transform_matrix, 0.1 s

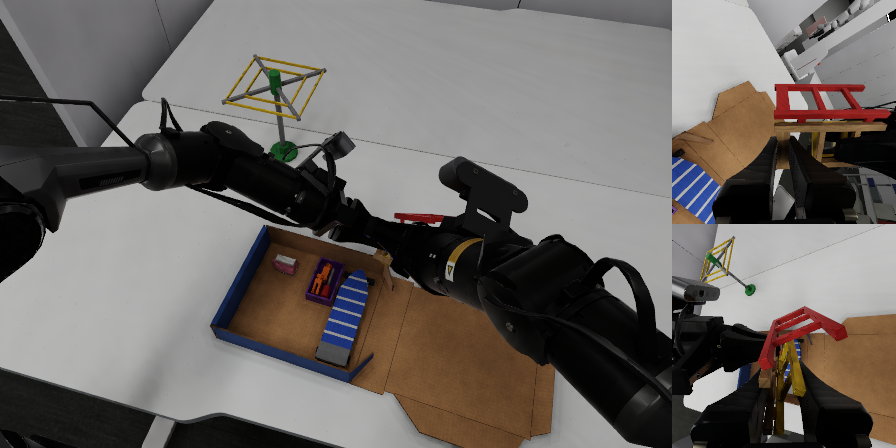R 309 -72 239, 55 38 -74, 2 -89 -45, 26. L 346 -31 198, -1 -90 -43, -55 -36 75, 13. Camera 5 -61 689, 57 15 -81, 25 -97 0
right matrix: 0.837 0.020 0.547 0.309 -0.229 -0.895 0.383 -0.072 0.497 -0.446 -0.744 0.239; gripper: 0.026
left matrix: 0.836 -0.548 -0.006 0.346 -0.243 -0.360 -0.901 -0.031 0.492 0.755 -0.434 0.198; gripper: 0.013

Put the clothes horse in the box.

right matrix: 0.843 0.023 0.538 0.310 -0.219 -0.898 0.382 -0.068 0.492 -0.440 -0.752 0.245; gripper: 0.006
left matrix: 0.848 -0.529 0.021 0.351 -0.214 -0.379 -0.901 -0.030 0.485 0.759 -0.434 0.197; gripper: 0.000
